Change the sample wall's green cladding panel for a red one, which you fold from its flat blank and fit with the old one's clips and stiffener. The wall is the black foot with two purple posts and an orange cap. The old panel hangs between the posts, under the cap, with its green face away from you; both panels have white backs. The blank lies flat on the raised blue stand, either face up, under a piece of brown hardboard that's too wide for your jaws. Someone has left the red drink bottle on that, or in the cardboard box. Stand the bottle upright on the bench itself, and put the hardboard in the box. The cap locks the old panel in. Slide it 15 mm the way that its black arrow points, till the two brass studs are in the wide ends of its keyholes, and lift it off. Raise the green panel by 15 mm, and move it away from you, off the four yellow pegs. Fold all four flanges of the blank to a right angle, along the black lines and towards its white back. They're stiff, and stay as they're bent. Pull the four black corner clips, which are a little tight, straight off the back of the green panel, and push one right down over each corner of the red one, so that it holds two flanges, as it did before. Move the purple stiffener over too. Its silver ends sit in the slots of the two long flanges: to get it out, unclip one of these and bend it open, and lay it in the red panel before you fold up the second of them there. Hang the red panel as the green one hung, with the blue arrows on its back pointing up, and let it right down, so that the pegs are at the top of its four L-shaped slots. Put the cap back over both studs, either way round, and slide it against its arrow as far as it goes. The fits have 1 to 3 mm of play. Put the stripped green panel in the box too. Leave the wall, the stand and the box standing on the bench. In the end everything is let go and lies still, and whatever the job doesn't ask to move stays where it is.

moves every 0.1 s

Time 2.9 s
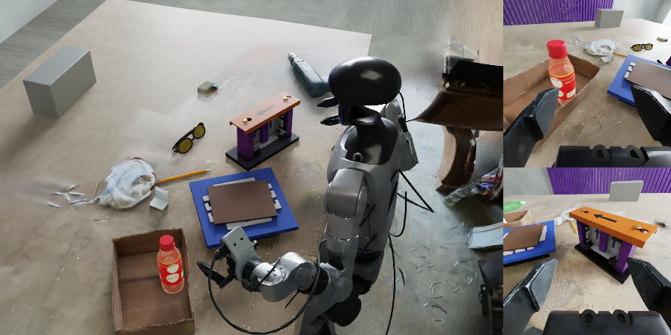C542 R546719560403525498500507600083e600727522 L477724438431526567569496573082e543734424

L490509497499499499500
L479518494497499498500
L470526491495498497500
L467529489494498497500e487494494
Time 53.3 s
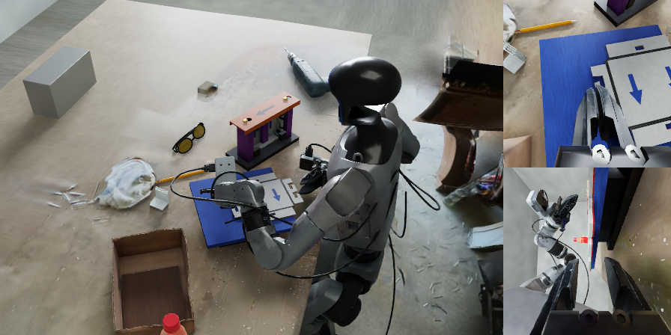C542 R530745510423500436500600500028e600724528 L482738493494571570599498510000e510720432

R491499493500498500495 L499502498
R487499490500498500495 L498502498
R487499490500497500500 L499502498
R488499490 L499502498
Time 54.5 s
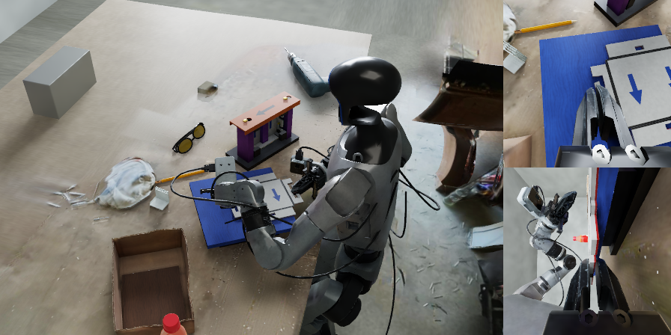C542 R524744505426500433500600500005e596727528 L482738493494571570599498510000e510720432

L499502498
L499502498
L499502498
R499492499 L499502498
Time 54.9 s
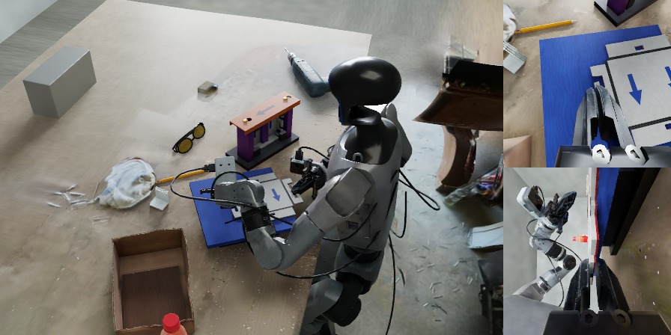C542 R524744505426500433501600500005e596727528 L482738493495571570599498510000e510720432

R499484499 L498502498
R499480499 L499501498
R499479500 L499501499
R499484500499500503496
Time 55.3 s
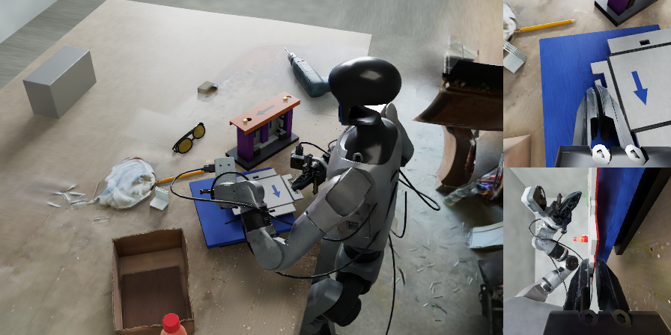C542 R524740505426503433502600501005e597726528 L482739493494571570599498510000e510720432

R499490500
R499494500
R499495500
R499495500
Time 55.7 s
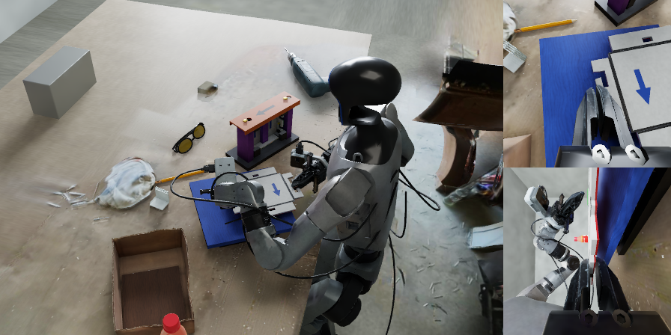C542 R524739505426502433502600501005e597726528 L482739493494571570599498510000e510720432

R499495500
R500496500
R500497500
R500498500
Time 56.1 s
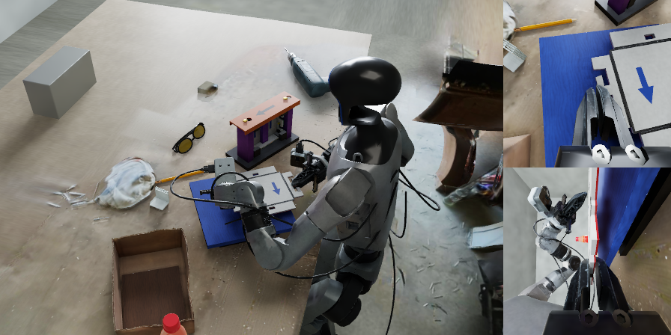C542 R524738505426501433501600501005e597726528 L482739493495571570599497511000e510720432

hold
hold
hold
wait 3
R501494510504495507496 L498488491504502492514
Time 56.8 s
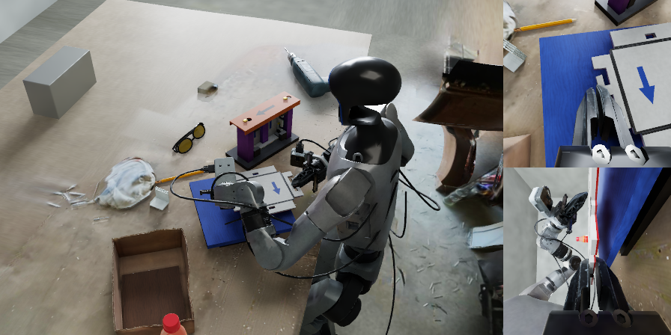C542 R524738505426500433500600500005e597726528 L482739493495571570599497510000e510720432

R502489521508490513496 L495476483508505483509
R500489525512487518496 L494464479513508477512
R498490522512486520496 L496458481516510475506
R494492514512486523496 L499455484517510476519
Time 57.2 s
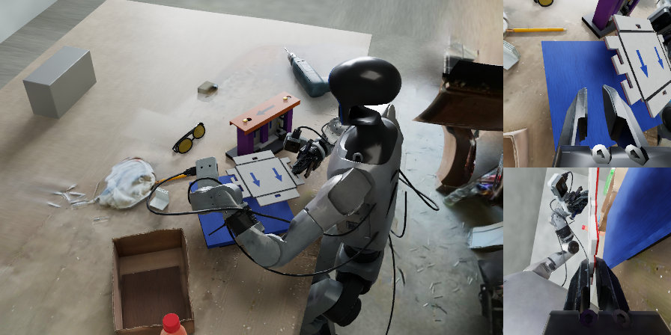C542 R523731512440492420474596510005e590724538 L480727485518560578596471500018e507711428

R492495508513487525496 L501454487517510478515e489465492
R490496502510492528496 L506456493518509480508e493469490
R489496500509497530496 L512460498520508480500
R489495500506503530496 L517467505522505481500
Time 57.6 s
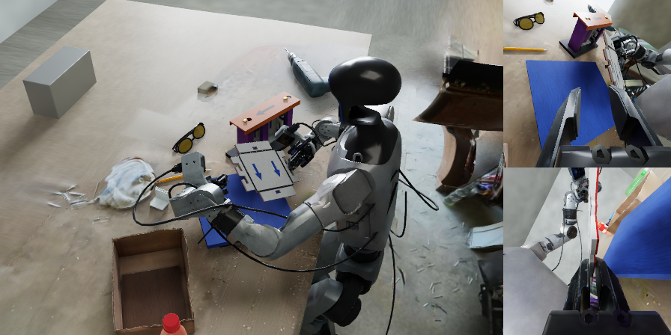C542 R521728512452482414443581515005e584725541 L482713483536537586586452485029e505703426

R489494501505507528496 L518470506522501484500
R491495502504509522496 L518476507520498487500
R494497503503509517496 L519478507519497490500e512515489
R495498504503508511496 L516483506516497493500e512513490
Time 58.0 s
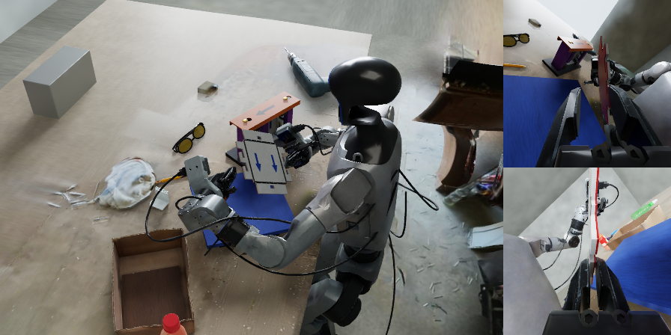C542 R519726512451471418426564521005e584728536 L487708485536512593578442477029e508708423

R496499504502507508496 L516486506513498495500
R497500503502505505496 L512489506510498498500
R497500502502504504496 L510491505508499498500
R497500502502503503496 L508492503506499499500
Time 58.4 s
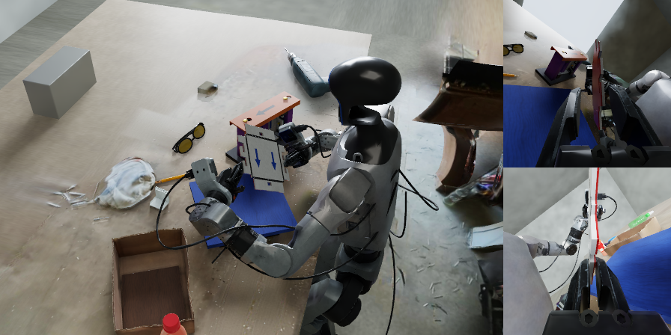C542 R518725513449468420423559525005e584729535 L491706487533501594577442474029e511712421

R498501502501503503496 L507494502505500499500
R498501502501502502496e501497504 L505495501503501499500
R498502502e501497505 L503495501
R498502501 L502496500
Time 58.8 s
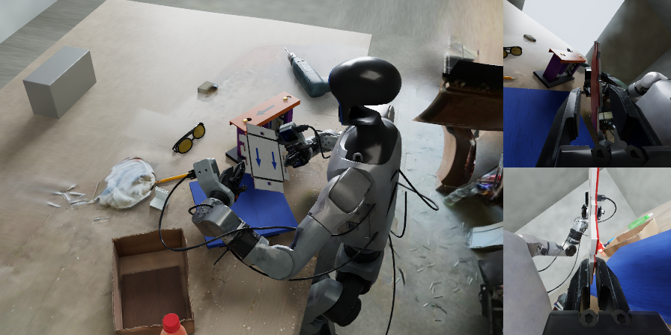C542 R518725513449467420422558526005e584728535 L491705487532499595577442473029e512713421

R497500500 L502496500
R497501501 L502497500
R497501501 L502497500
R498501501 L502497500
R498501501 L502497500
R497500501 L502497500
R497501501 L502497500
R498501501 L502497500
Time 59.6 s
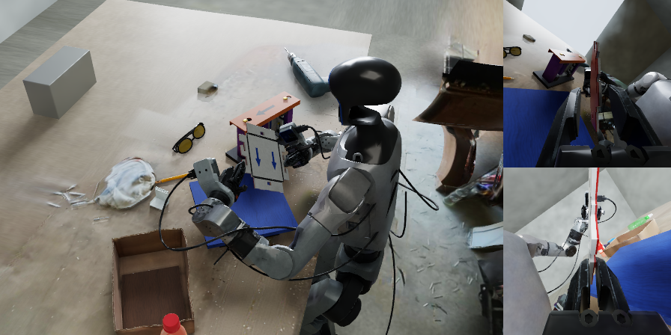C542 R518725513449467421422558526005e584728535 L492705487533499594577442473029e512713421

R498501501 L502497500
R497500501 L501498500
R497501501
R498501501
R498501501
R498500501
R497500501
R497501501
R498501501
R498501501
R498500501
R498500501
R498501501
R498501501
R498501501 L504498509499498501500
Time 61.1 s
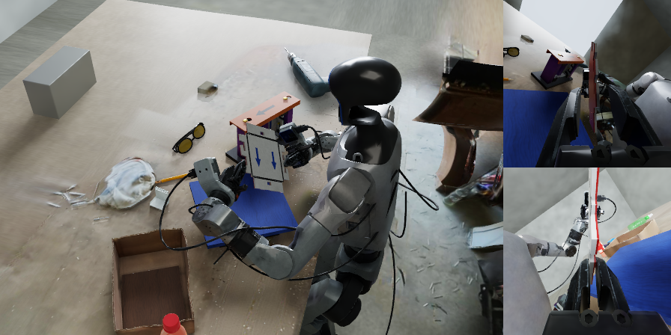C542 R518725513449467421422558526005e584728535 L492704487533498594576442472029e512713422

R498501501 L508497517498497502500
R498501501 L511496521499498502491
R498501501 L509498521499499502491
R498501501 L508500519500500501494
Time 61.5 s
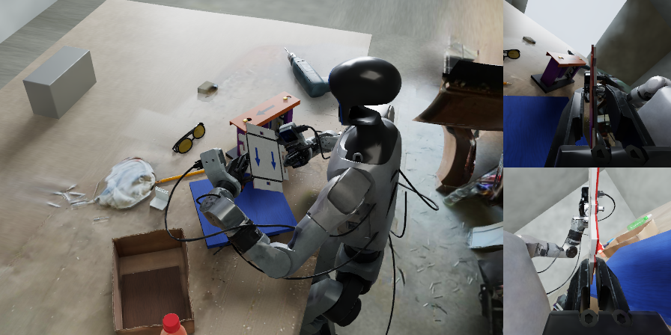C542 R518725513448467421423558527005e584728535 L494703494530500595578443475021e511715424

L507501518
L505502511
L504502506
L502502502
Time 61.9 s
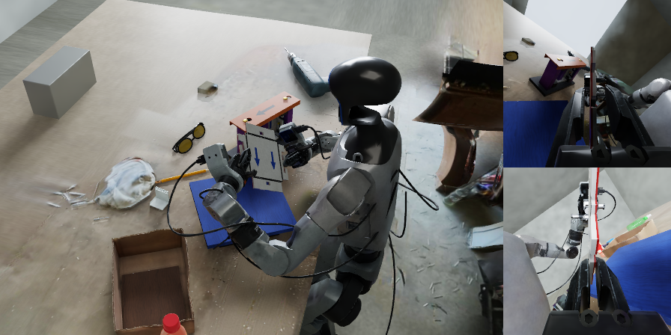C542 R518725513448467421423558527005e584728535 L495703497530500595579443475021e511717427

L502502502
L502502502499501500480
L502502502499501500480
L502502502499501500492
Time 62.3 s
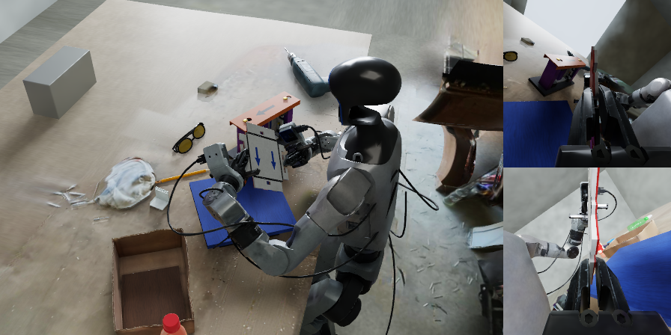C542 R518725513449467421422557526005e584728535 L496703497531500595579444475005e510716427

L502503501
L502503501
L501502501
L501502501
L501502501
L501503501
L501503501
L501503501
L501502501
L501502501
L501502501
R494499501502502497496 L497500500500495506496
R487497502503503495496 L493498499501491512496
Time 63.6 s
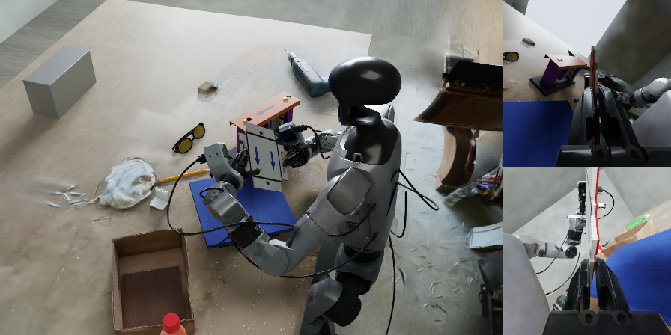C542 R517726514446470421424559529005e584728536 L495703497529501596581446476005e511717426

R482496502504504495496 L489495498501487517496
R481493502503503496496 L487494498501486519496
R482493502503503496496 L486494499501485520496
R482493502503504495496 L486495499501484520496
